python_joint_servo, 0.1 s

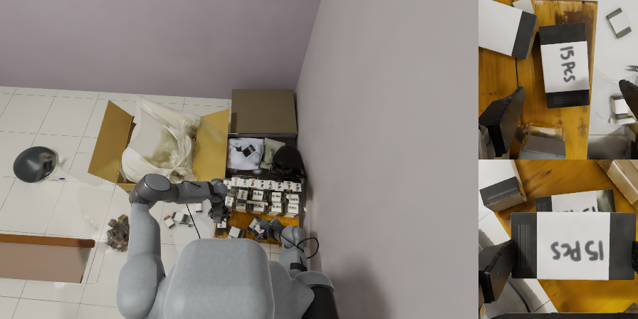R joints -82 90 38 94 -47 -20 -61, 294 -128 78, 26 38 -89, 76 -65 -5, 87. L joints -6 -75 100 -68 20 -24 41, 347 88 71, -18 0 -98, -2 100 0, 78. Camera 47 -34 1469, 43 2 -90, 1 -100 -1
right.servo_j([-1.429, 1.573, 0.660, 1.641, -0.826, -0.352, -1.066])
right.gripper.move(0.087)
left.servo_j([-0.098, -1.316, 1.737, -1.184, 0.345, -0.427, 0.723])
left.gripper.move(0.078)

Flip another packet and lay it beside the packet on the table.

right.servo_j([-1.411, 1.572, 0.645, 1.620, -0.946, -0.336, -1.087])
right.gripper.move(0.070)
